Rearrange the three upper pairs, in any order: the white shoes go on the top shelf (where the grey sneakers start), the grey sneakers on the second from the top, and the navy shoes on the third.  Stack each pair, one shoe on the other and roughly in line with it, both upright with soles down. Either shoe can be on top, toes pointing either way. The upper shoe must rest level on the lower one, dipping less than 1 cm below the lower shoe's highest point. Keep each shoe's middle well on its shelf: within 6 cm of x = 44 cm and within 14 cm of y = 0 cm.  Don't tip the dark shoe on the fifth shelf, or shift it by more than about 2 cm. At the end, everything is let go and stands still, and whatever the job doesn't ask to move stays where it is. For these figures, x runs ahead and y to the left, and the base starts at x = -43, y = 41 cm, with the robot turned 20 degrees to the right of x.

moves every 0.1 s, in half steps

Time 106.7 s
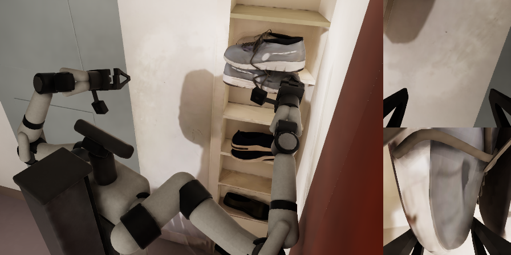C537 R575629475524492597505401490048e540675353 L437636500556536575417531547089e360688465

R504658505496498505490
R504654502498498507490
R501650502
R500650500
R503630513498500504490e484550499
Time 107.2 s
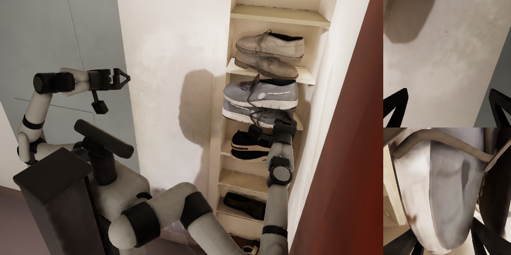C537 R576663475524493597505401491048e536690350 L437636500556536575417531547089e360688465

R507606522498504504490e494534512
R517556548501514504490
R527516568503524500490
R522492581504526499490
R518478582506524498490
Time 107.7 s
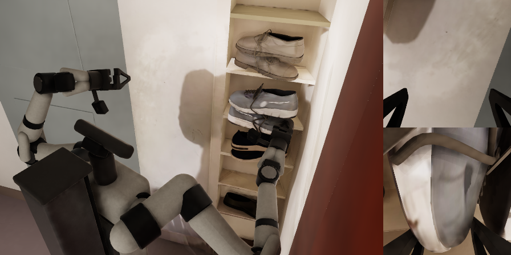C537 R583677488542494591504400492048e537695361 L437636499556536575417531547089e360688465

R504490565504514502490
R501504544502508503490
R500520523
R493534513
R491526504
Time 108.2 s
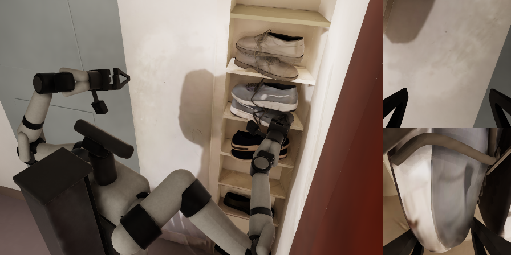C537 R584678496548492588504401489048e537698372 L437636499556536575417531547089e360688465

R489520506
R491516504498498501519
R491514504498498501519
R491514504498498501516
R490518507
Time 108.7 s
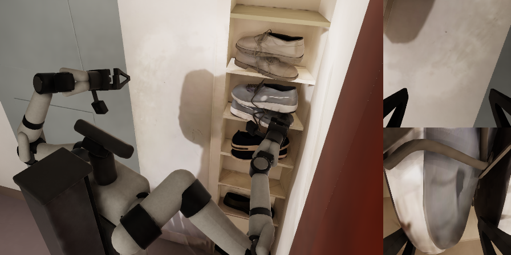C537 R584677496548491587503401488065e537698372 L437636499556536575417531547089e360688465

R494520505
R495518504
R498516501
R500512500
R500508500
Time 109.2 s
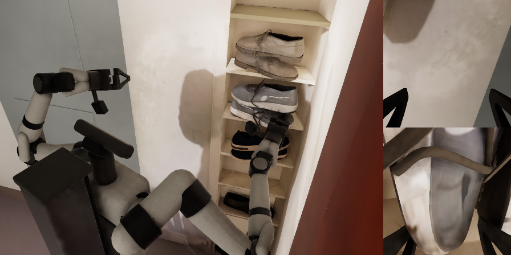C537 R583678496547492588503401489065e537698371 L437636499556536575417531547089e360688465

R500504500
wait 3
R495500486
R489498476
R481500452
R476504435
R466484446496494501500
